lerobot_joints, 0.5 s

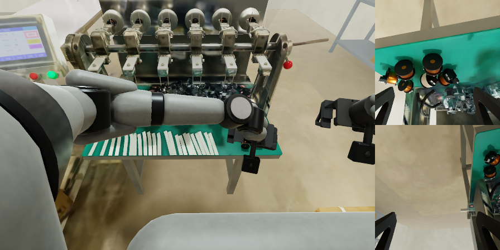R joints -105 79 -113 -108 -59 -23 -27, 411 -339 174, 50 -12 -86, 23 97 0, 89. L joints -59 15 -80 -103 -68 -13 -69, 447 -131 72, 48 -12 -87, 24 97 0, 89. Torso joints 515. Base. Camera 62 61 534, 70 1 -71, 0 -100 -1
{"right_j1.pos": -104.6, "right_j2.pos": 79.0, "right_j3.pos": -113.0, "right_j4.pos": -108.1, "right_j5.pos": -59.3, "right_j6.pos": -22.7, "right_j7.pos": -27.0, "right_grip.pos": 99, "left_j1.pos": -58.6, "left_j2.pos": 15.4, "left_j3.pos": -80.1, "left_j4.pos": -103.0, "left_j5.pos": -68.3, "left_j6.pos": -13.4, "left_j7.pos": -69.1, "left_grip.pos": 99, "t1.pos": 515.3, "forward.pos": 0.0, "left.pos": 0.0, "turn_left.pos": 0.0}

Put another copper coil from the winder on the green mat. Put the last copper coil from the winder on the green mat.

{"right_j1.pos": -104.6, "right_j2.pos": 79.0, "right_j3.pos": -113.0, "right_j4.pos": -108.1, "right_j5.pos": -59.3, "right_j6.pos": -22.7, "right_j7.pos": -27.0, "right_grip.pos": 100, "left_j1.pos": -60.9, "left_j2.pos": 20.1, "left_j3.pos": -79.7, "left_j4.pos": -108.6, "left_j5.pos": -66.3, "left_j6.pos": -13.5, "left_j7.pos": -69.7, "left_grip.pos": 100, "t1.pos": 515.3, "forward.pos": 0.0, "left.pos": 0.0, "turn_left.pos": 0.0}
